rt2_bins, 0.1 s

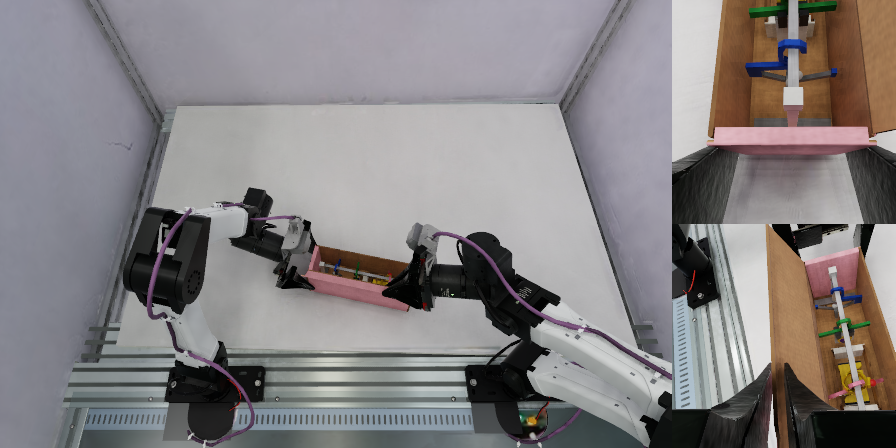R 142 -46 161, 21 94 -28, 92 -28 -27, 7. L 239 103 36, -21 -90 -39, -97 23 0, 78. Camera -167 21 946, 50 4 -87, 0 -100 -4

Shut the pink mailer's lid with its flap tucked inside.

0 129 128 127 131 141 128 247 128 128 128 128 128 128 53
